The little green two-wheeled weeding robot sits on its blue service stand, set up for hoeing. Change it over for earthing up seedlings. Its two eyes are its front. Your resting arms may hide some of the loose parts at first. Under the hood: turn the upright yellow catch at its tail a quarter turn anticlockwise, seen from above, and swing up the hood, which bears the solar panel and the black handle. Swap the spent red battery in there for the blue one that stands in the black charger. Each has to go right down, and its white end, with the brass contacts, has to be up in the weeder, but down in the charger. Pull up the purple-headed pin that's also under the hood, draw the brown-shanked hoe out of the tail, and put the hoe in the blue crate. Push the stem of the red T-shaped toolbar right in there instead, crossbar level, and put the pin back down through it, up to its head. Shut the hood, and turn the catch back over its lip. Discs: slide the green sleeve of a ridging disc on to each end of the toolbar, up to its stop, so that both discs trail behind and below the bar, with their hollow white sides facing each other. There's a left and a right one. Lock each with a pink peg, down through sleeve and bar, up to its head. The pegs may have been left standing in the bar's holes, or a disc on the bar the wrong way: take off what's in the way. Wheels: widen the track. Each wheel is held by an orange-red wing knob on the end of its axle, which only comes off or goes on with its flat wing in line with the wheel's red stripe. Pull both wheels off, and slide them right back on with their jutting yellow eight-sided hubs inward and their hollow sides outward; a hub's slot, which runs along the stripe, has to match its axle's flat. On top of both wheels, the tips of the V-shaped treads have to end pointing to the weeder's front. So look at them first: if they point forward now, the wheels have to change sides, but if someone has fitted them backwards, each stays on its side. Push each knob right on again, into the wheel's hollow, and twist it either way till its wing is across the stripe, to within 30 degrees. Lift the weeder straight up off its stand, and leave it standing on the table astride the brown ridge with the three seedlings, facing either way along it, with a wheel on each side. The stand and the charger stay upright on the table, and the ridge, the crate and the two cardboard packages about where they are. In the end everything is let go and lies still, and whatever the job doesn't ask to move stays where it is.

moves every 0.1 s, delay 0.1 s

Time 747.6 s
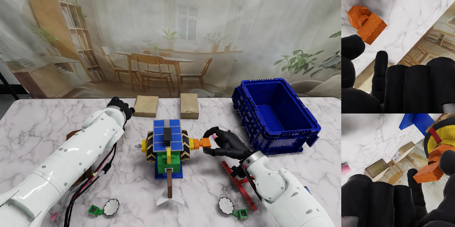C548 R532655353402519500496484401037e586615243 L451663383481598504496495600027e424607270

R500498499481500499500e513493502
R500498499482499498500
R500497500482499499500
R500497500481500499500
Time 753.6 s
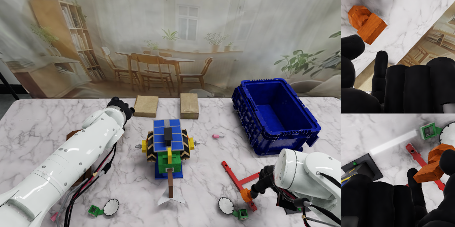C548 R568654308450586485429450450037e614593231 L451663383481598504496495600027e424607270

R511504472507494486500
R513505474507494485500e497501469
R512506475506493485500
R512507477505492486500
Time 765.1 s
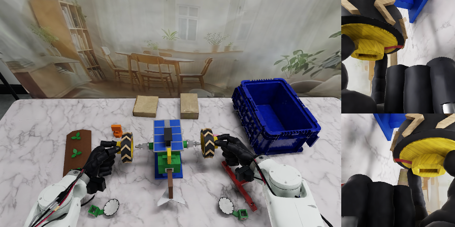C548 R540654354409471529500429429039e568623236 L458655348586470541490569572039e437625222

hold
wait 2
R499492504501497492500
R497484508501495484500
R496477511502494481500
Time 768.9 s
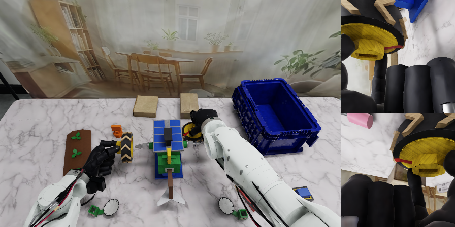C548 R525669383456589514475502403039e568610269 L458655348586470541490569572039e437625222

hold
hold
hold
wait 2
R500501499500500500525
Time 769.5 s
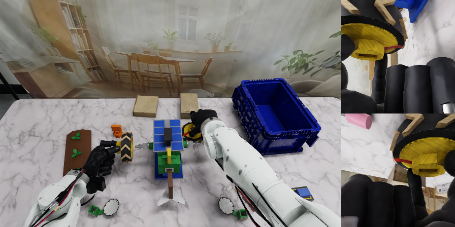C548 R525669383456589514475503403039e568610269 L458655348586470541490569572039e437625222

R500501499500500500525
R500501500500500500514
hold
hold
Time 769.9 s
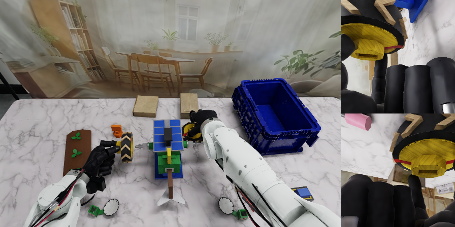C548 R525670383456589514475502403057e568610269 L458655348586470541490569572039e437625222

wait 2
L499486505496501503490
L498472511492503505490
L499461514492504506490
L500474509496503504490
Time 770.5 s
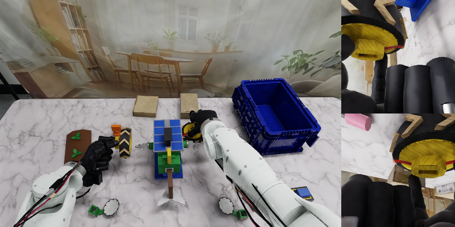C548 R525670383456589514475503403057e568610268 L456647351588479542488576564039e434624225

R503485499 L504469510495504506490
R506471497 L507462512491505508490
R507466491498498506496 L517447515498505508490
R505469484495495512500 L525452511501505508490
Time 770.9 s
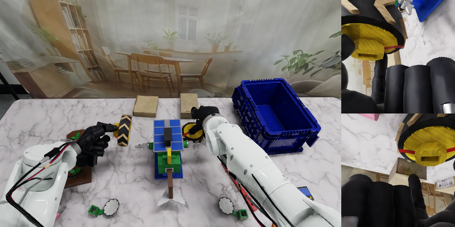C548 R526661381453587511476500403057e573610266 L458632356592491539483579558039e429623232

R506470480494495514492 L538460504504505508490
R505470479494495516493 L544462501509504507490
R504472478493495517492 L549468497511503505490
R506473479493495516494 L548473495512503504490
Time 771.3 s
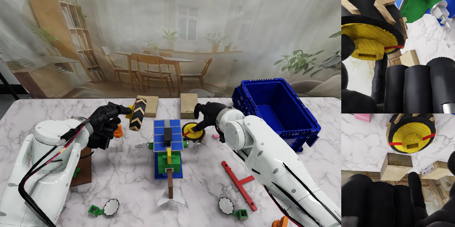C548 R527649372434575498486485402046e582610261 L473618357594497534478571567039e431623237

R504473481493496516492 L544479494514502503490
R504474483493498516494 L539484493514501503490
R503485490496499509500 L525494493508500501490
R503486490495499509500 L523496493509500500490e517503487
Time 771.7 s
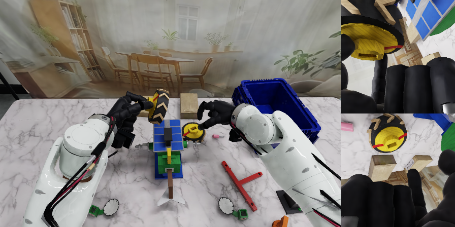C548 R528640366421560489494475403037e586610257 L487610355594495533476557578039e438624234

R500480484492499514500 L525496492514498501490
R502475485492500516500 L530498489516498500490
R501476485491500516500 L528503488516498500490
R501477486491501516500 L527504488516498500490
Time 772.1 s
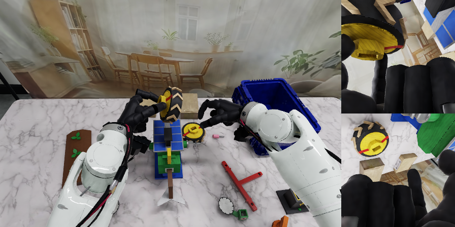C548 R527631359410539481503462407037e587611254 L496607353593488535471535589039e444625229

R500477487491502517500 L527505488516498500490
R499478487491502517500 L518505492508499500490
R498479487491501516500 L509506497
R498480488490502516500 L502502500
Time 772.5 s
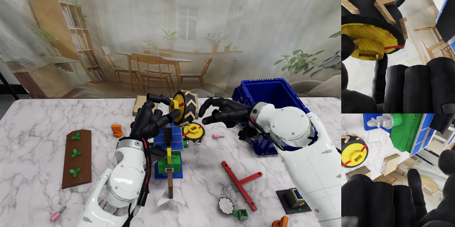C548 R527621354403513480512452413037e586613251 L503608350592484535469523592039e447625225

R498481489490503516500 L501502500
R498484490490503516500 L501502500
R498485491490503516500
R498487492490503516500
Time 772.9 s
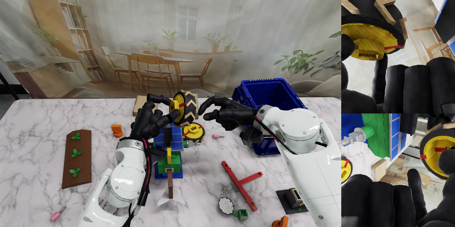C548 R525614350402488484520443420037e584615247 L503608350592484535469523592039e447625225

R498489493491504515500
R499494496494503509500
R498495497494503510500
R498493497492504513500
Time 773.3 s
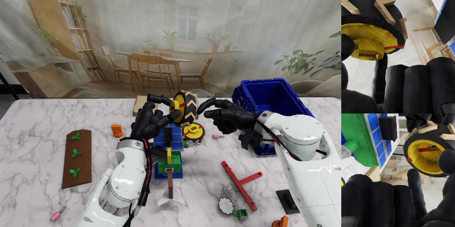C548 R525610349405469490527439425037e580618244 L503608350592484535469523592039e447625225

R498497497494503509500e495504492
R499497497494503509500
R498496497491504512500
R498498497493503509500
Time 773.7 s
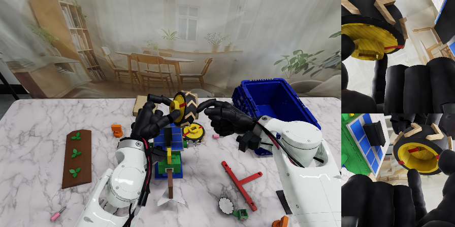C548 R523608348411454500534436431036e576620241 L503608350592484535469523592039e447625225

R499497498494503509500
R498494498492505513500
R498497498494503510500
R500499498498501503500
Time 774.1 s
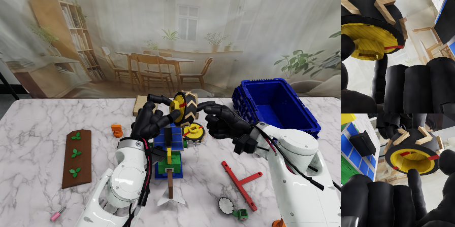C548 R522607347418443508539435435036e571622238 L503608350592484535469523592039e447625225

hold
hold
hold
hold
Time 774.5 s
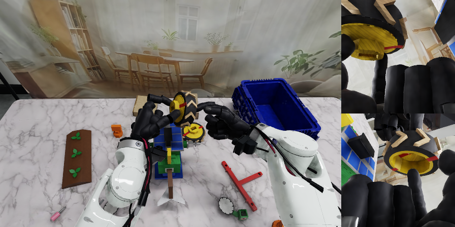C548 R523606347418443509539435435036e570622237 L503608350592484535469523592039e447625225

R494498499
R489496499499500501500
R486495498
R489496498
R491496498
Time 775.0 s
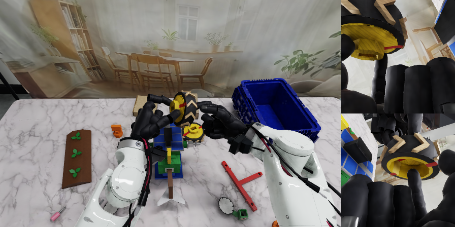C548 R519605346419442509539434436036e568623237 L503608350592484535469523592039e447625225

R492497499
R492497499
R492497499
R492496499
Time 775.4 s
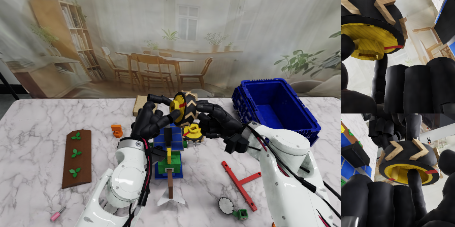C548 R516604346419442509539434436036e567623237 L503608350592484535469523592039e447625225

R495497499500500500482
R497499499500500500482
R498500499500500500494
hold
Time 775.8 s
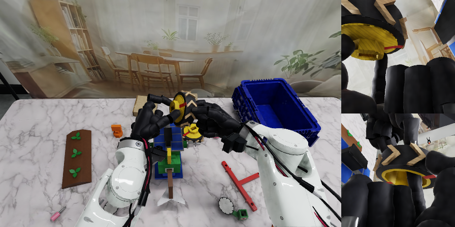C548 R515603346419442510539434436017e566623237 L503608350592484535469523592039e447625225

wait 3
R499500500500499500491
R499500500500499500491
hold
hold
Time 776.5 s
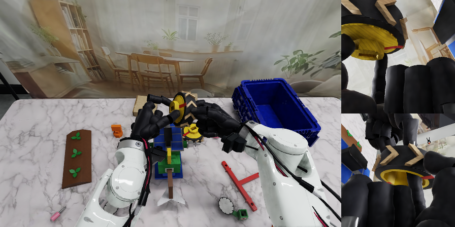C548 R515603346419442509539435436013e566623237 L503609350592484535469523592038e447625225

hold
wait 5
L501499499501500500523
L501499499501500500523
L500500500500500500512
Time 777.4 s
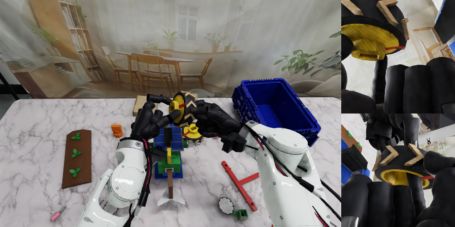C548 R514603346419442508540434436013e566623237 L504608350593483534470522593052e448625225

R503499501 L498503501
R503499501 L498502501
R502499501 L498501501
L498501501
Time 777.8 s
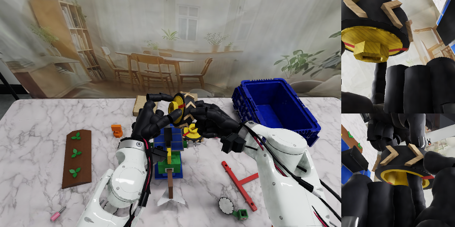C548 R515603346419442509540434436013e566623237 L503608350592484535469522593054e447625225

L491500498
L483500495
R515504503496500503500 L481500494
R529508505492499505500 L484499495
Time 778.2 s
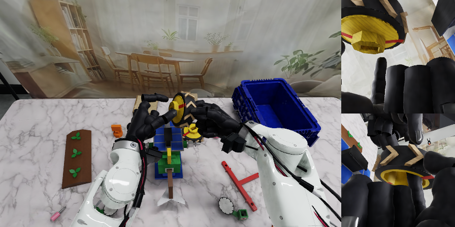C548 R516603346420441510542434438013e568623237 L498608349592484535469523592054e445625223

R537511507491499504500 L486499495
R534515507491500501500 L491499497
R531520507490501498500 L497500499
R525518505491500498500
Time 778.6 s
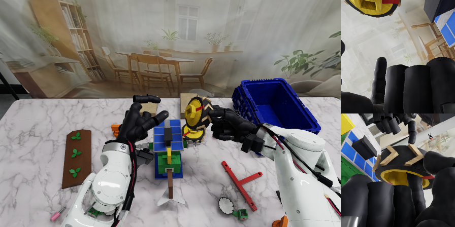C548 R530610348421441518543426448013e573621239 L495608348592484535469522592054e443625221

R524519505491500496500
R524523505490500494500
R521522504491500493500
R518524503491500492500
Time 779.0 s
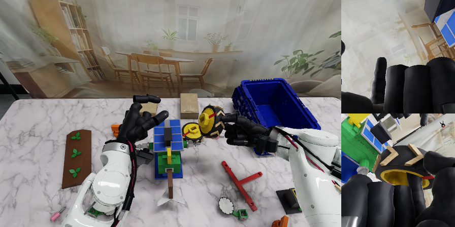C548 R540619350417451526536417458013e580619241 L495608348592484535469523592054e443625221

R517528503490500491500
R513522503493500493500
R507524502495500491500
R504530502494500488500e513493503
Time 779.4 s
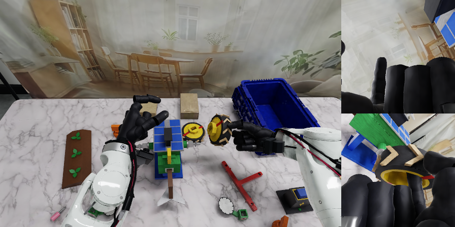C548 R545629351412464531525409467013e585616242 L495608348592484535469523592054e443625221

R502522501496500491500e511494502
R497518500498499492500
R493519500499500492500
R493518499499500492500
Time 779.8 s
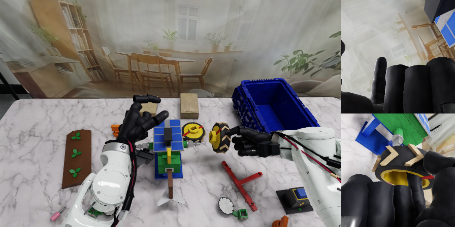C548 R546638352408478533512405470013e588615243 L495608348592484535469523592054e443625221

R493514498499499494500
R494510499500499496500
R493507500500500497500
R492505499
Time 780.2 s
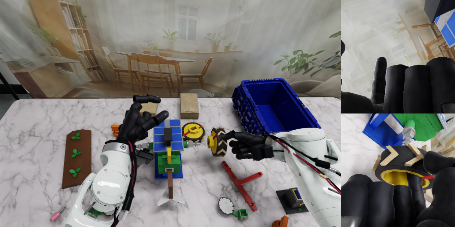C548 R544642352407485533505405471013e587615243 L495608348592484535469523592054e443625221

R490503498500499499500e501499500
R491504499e502499500
R492504499500499498500
R493502500
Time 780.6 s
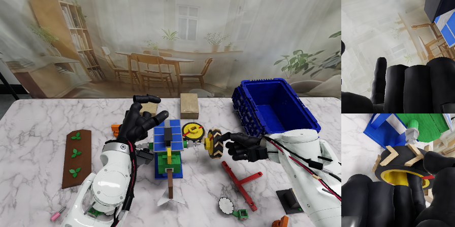C548 R541644351406487532503404471013e587615243 L495608348592484535469523592054e443625221

R495501500
R497500500
hold
hold
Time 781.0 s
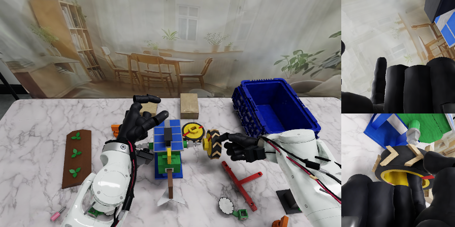C548 R539644351406487532503404471013e586615243 L495608348592484535469523592054e443625221

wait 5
R498499501499500499500
R496497501498499499500
R492497501
R491499500
R490500499
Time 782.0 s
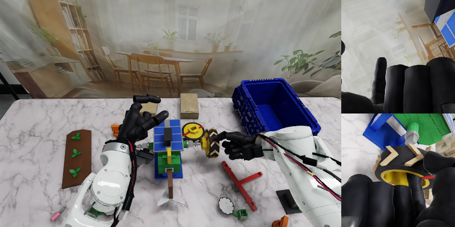C548 R537644352406489531502404472013e586615244 L495608348592484535469523592054e443625221

R490500499
R488500499
R486501498
R490500498
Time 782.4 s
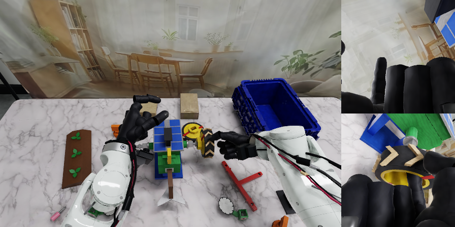C548 R532643352406489531502404472013e584616245 L495608348592484535469523592054e443625221

R491501498e502499500
R491501499e502499500
R491501498
R493500499
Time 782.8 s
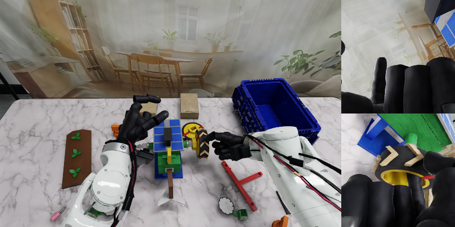C548 R529643351406489532502404472012e583617245 L495608348592484535469523592054e443625221

R493501499
R491501498
R493501499
R494501499
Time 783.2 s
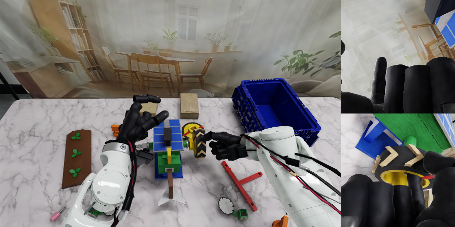C548 R526643351406488531502404472012e582617245 L495608348592484535469523592054e443625221

R497501499
Re504498500
Re505498500
hold
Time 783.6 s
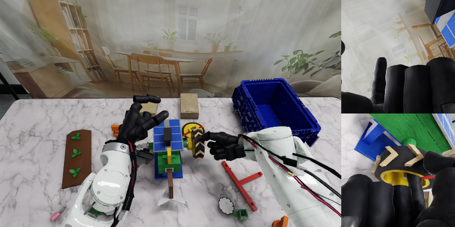C548 R526643351406489532502404472012e582617245 L495608348592484535469523592054e443625221

hold
hold
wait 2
R499501499500500500520
R499501499500500500520
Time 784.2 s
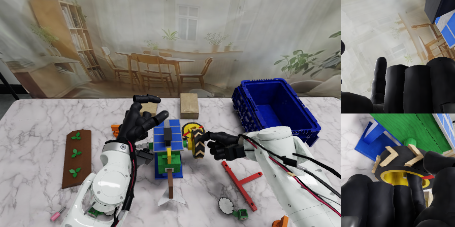C548 R526643351406489531502404472015e582617245 L495608348592484535469523592054e443625221

R500501499500500500509
hold
hold
hold
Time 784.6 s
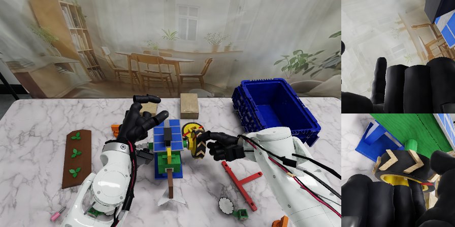C548 R525644351406489531502404472024e582617245 L495608348592484535469523592054e442625221

L486494499
L472488499500501501500
L466486500
R510500500 L466486500501500503500
R520500499 L466486499501500503500
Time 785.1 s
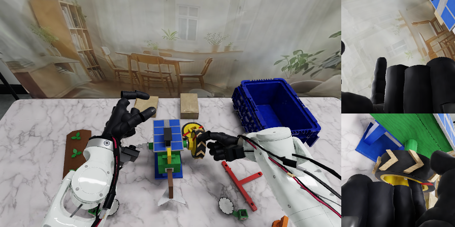C548 R526644351406488531503404472024e584616244 L484602347593485533471522593054e436624220

R525501498 L466486500
R524502498e519491497 L466486499500500503500
R524502498e520490498 L465486499500501503500
R523503498 L465486500501500503500
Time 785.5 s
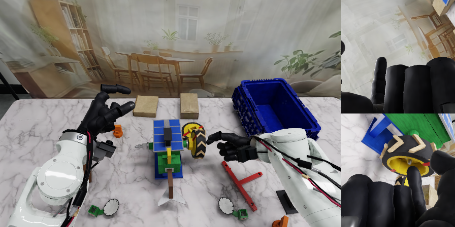C548 R537644350406488532502404472024e589614244 L471596346594488531472521594054e429623220

R511501503501498496507 L466486500501500503500
R504500509501496492507 L465485499501501503500
R500497511502495491500 L467486499502501503500
R497496515503494488509 L480492500
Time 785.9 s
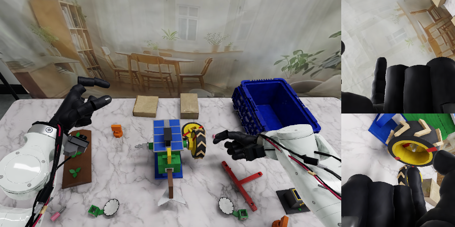C548 R540644353404496528495405470029e593610248 L458591345595491529473518594054e422621220

R494497518503493485509 L493498501
R491495520504492485512
R491496520504492484509
R492497519504492484512
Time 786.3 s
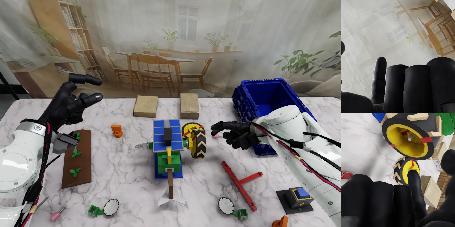C548 R538643360403517518478409464044e594605258 L457590346595491530472518594054e420621220

R492497519505491484509e500480529
R492499518506491485509e499481527
R494501517506491484506
R494503515506491484505
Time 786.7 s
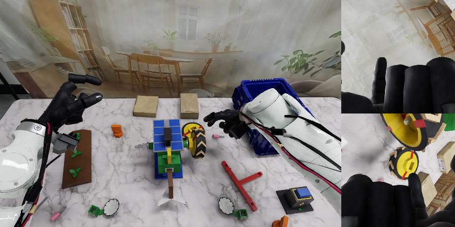C548 R535643367408537509463420453055e593598268 L457590346595491530472518594054e420621220

R492502515506490485500
R493504513507490486500
R494504513507490486500
R494506512507490486500
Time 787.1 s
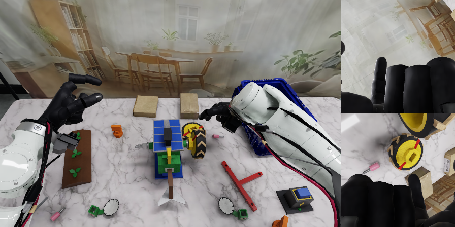C548 R533645372417555501455434440057e590594275 L457590346595491530472518594055e420621220

R493505512507490486500
R494506511507490487500
R494506511508490487500
R496508511508490487500
